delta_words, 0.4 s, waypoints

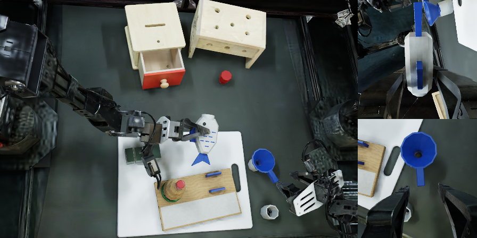R 409 753 116, -29 85 45, 88 4 48, 41. L 185 725 225, 99 13 -5, -11 96 26, 33. Camera 863, 16 93 33, 99 -17 0

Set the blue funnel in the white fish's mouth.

R right 3 down 4 near 11 ccw 1 tipright 1 close 1 L right 0 tipaway 0 close 12
